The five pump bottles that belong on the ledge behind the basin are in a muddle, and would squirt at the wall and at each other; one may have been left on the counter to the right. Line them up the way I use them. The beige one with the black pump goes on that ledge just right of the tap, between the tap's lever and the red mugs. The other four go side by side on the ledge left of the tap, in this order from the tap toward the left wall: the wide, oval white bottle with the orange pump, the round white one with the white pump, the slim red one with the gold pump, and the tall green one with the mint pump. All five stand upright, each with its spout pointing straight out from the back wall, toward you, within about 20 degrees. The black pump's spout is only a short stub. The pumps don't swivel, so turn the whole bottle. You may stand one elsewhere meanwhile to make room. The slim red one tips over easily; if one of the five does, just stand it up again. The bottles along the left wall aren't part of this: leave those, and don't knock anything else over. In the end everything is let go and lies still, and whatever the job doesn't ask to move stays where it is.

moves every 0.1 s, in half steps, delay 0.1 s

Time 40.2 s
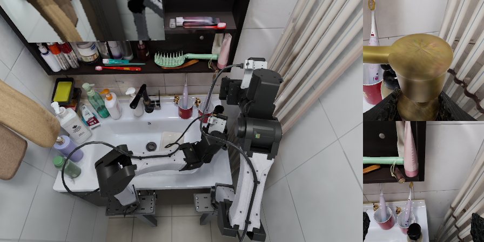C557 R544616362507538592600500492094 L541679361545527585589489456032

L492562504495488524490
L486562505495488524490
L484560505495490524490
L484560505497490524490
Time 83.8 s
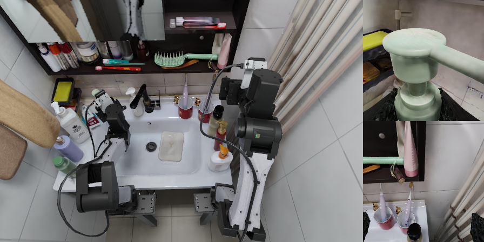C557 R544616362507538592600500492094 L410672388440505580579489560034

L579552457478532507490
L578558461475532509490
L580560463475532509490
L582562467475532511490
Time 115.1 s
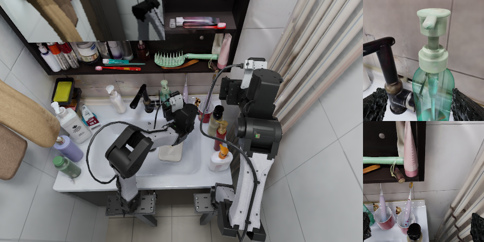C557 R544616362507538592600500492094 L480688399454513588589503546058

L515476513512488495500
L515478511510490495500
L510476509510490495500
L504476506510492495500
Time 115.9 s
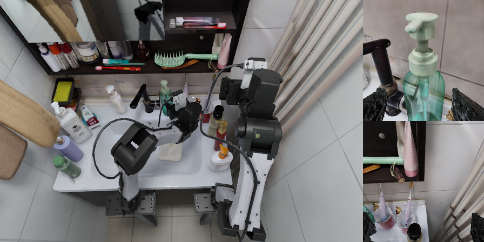C557 R544616362507538592600500492094 L483687400451511587587500549058

L500484504506494496500
L500490502
hold
hold
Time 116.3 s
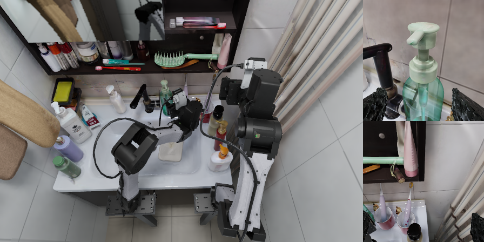C557 R544616362507538592600500492094 L483685401449510586586498551058

hold
hold
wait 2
L495502518
L488502535
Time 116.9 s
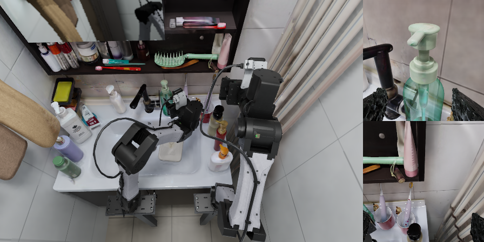C557 R544616362507538592600500492094 L483685401449509585586497552058

L481504545
L477506547
L473506542496504504500
L484504531496506504500
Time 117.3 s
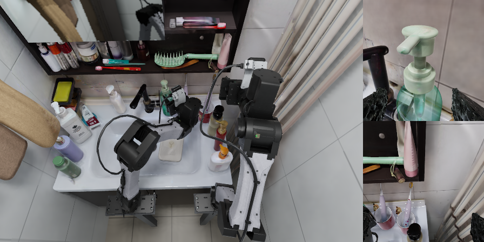C557 R544616362507538592600500492094 L481685406448509585585496553058

L488504527496506504500
L490504525498506504500
L488504527498504504500
L486506527
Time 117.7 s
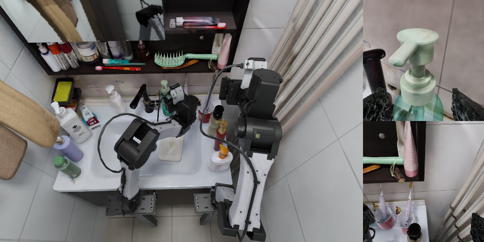C557 R544616362507538592600500492094 L480685408448509585585496552058

L486504527
L486502525
L489502523498506502500
L491502517498506502500
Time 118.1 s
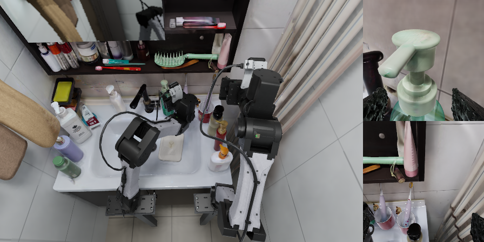C557 R544616362507538592600500492094 L478686411448509585585497552058

L493504514496504502500
L495504512
L493504512
L493508510496504504500
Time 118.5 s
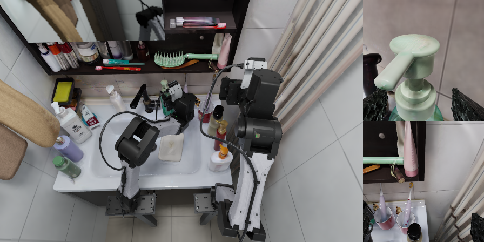C557 R544616362507538592600500492094 L478685412449508585585496552058

L494510508496504504500
L496510506496502504500
L500508502
L500508500
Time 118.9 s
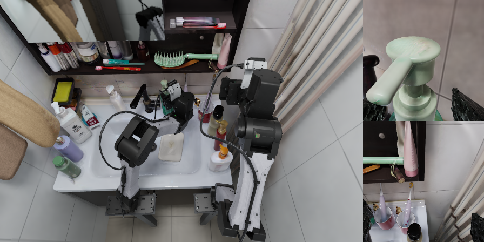C557 R544616362507538592600500492094 L478685413450509586586496551058

L498504498
L498504498
hold
hold
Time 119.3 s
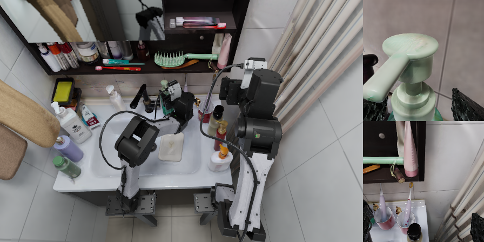C557 R544616362507538592600500492094 L478686413450509586586497551058

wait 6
L498502498498500500466
L498500498500500500466
L500500498500500500483
L500500498500500500491
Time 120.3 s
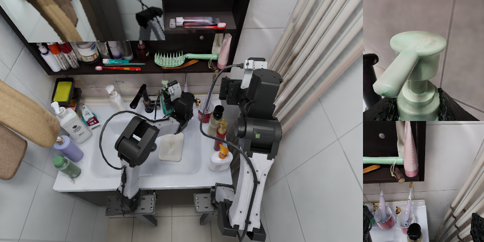C557 R544616362507538592600500492094 L478686413450509586586498551034

L500500498500500500492
L500500498500500500492
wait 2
L500492500
L500484500
L500474500
L500464500
L500464500
L500464500
L500464500
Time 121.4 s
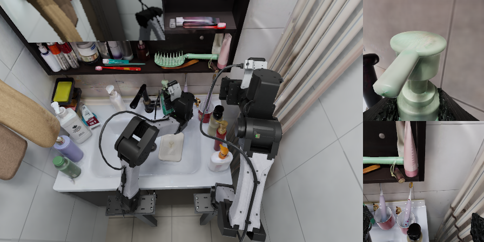C557 R544616362507538592600500492094 L478686413450510586586498551034

L500466500
L500464500
L500466502
L502466502
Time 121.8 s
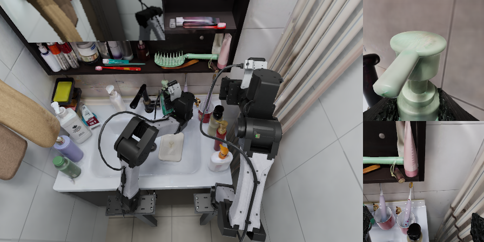C557 R544616362507538592600500492094 L477686413450510586586500551034

L502468502506500496490
L502468502508500494490
L502470502510500493490
L502472502510500493490
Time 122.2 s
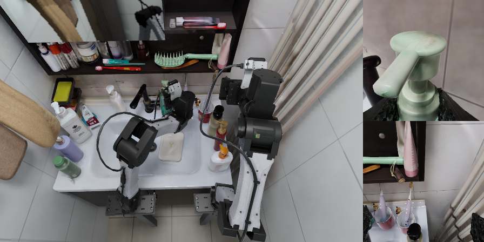C557 R544616362507538592600500492094 L477685413449511586586503551034

L502478502508500492490
L502486502508500494490
L502492502506500494490
L502496500504500496490
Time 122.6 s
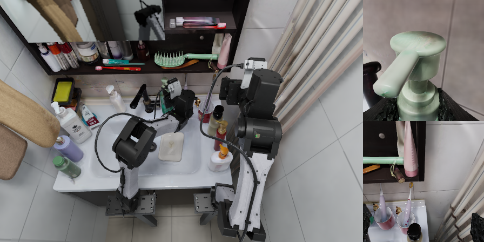C557 R544616362507538592600500492094 L478682413450510586586500551033

hold
hold
hold
hold
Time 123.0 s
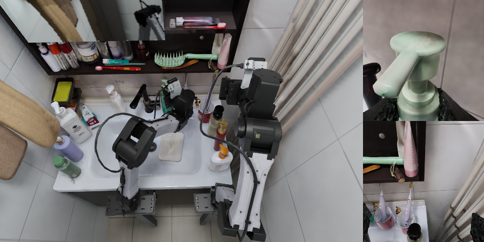C557 R544616362507538592600500492094 L478682413450510586586498551033

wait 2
L495502484
L492502465
L483502449
L476506436
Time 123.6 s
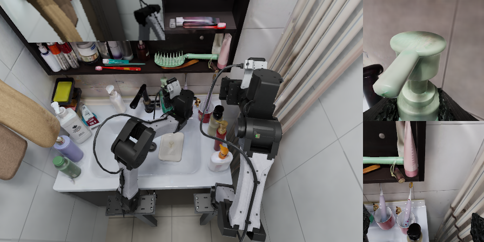C557 R544616362507538592600500492094 L477681411450509586586497551033

L474510426
L469512420
L459514415496498502490
L451512415496498502490
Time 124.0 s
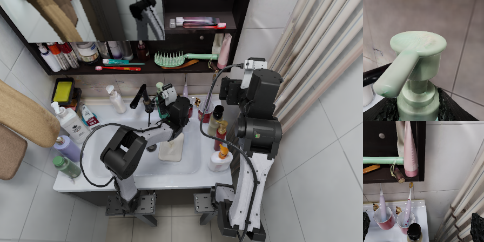C557 R544616362507538592600500492094 L472679401451509587587497550033

L451514421496500504490
L446520425496500504490
L444526429494502506490
L442526432494504506490
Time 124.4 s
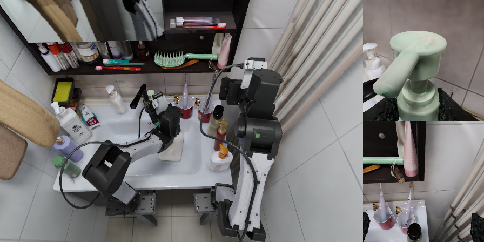C557 R544616362507538592600500492094 L464677388451508587587494549033

L437522440494506506490
L435522446494508506490
L440528458489508509490
L438532470487510511490
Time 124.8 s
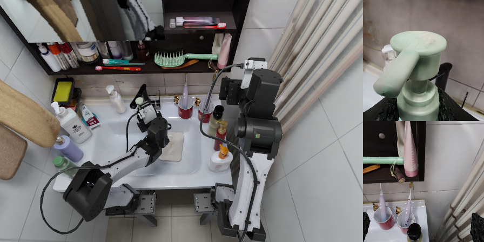C557 R544616362507538592600500492094 L453674378452506588587489548033

L435536480485512513490
L455544489483512515490
L456544503483514515490
L455542515481518515490
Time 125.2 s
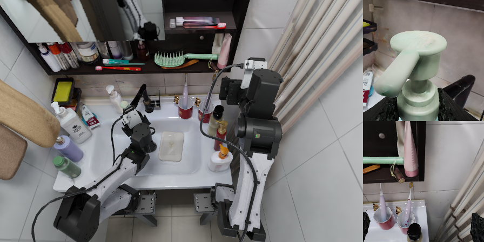C557 R544616362507538592600500492094 L441672373452503588587486548033

L459544516481516513490
L459538524485518513490
L462538538485522511490
L453540545485522511490
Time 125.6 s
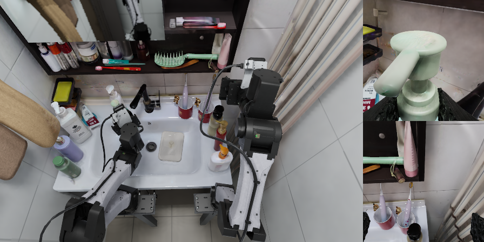C557 R544616362507538592600500492094 L430672375453502588588489547033

L451534551489522509490
L458522560494526508490
L460508564498526508490
L460490568504524506490
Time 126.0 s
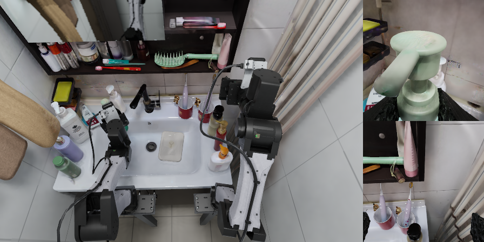C557 R544616362507538592600500492094 L417678380455508589589494546033

L458474572510524507490
L456472569510522507490
L454478571508520508490
L454484573508518508490
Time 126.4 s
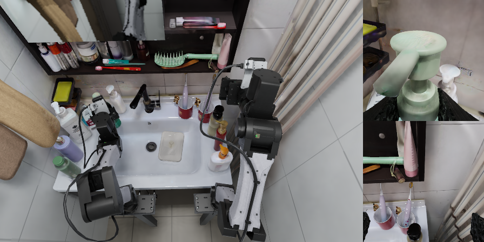C557 R544616362507538592600500492094 L407678389459509591591494541033

L460488568506516508490
L460496568504514506490
L462498564504512506490
L466502560504510506490
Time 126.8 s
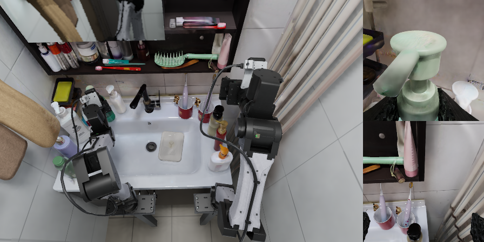C557 R544616362507538592600500492094 L398677399463508592593495538033

L471508552502508506490
L477510545502508506490
L480510539502508506490
L482508533502506504490
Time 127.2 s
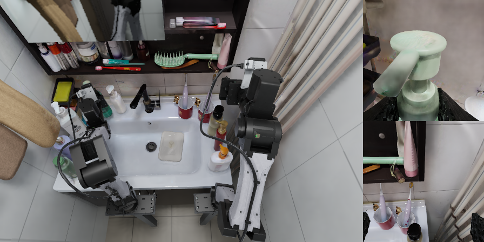C557 R544616362507538592600500492094 L393678406465508593593495536033

L486508527502506504490
L488508525502504504490
L489510523502504504490
L487512523502504504490
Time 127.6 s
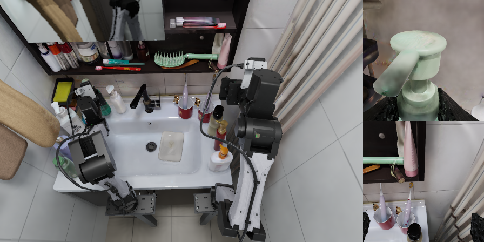C557 R544616362507538592600500492094 L392678409465508593593495535033

L485514523502504504490
L485510523502504504490
L489508519502504504490
L493506516504504504490
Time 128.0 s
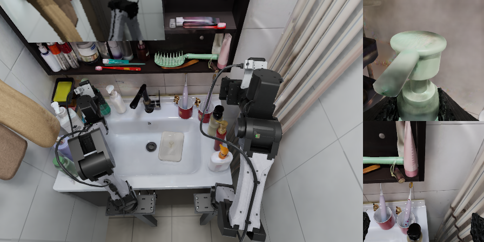C557 R544616362507538592600500492094 L390679411465509593593495535033

L497508512502504504490
L495510512502504504490
L497510512502504504490
L495510512
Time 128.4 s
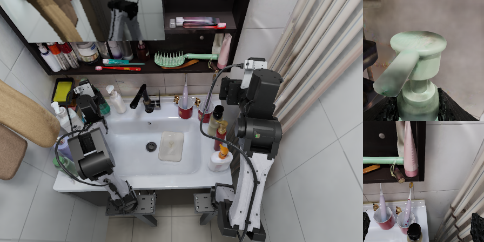C557 R544616362507538592600500492094 L390679411465508593594495535033

L498510508
L498502504
L500494502
L500494502
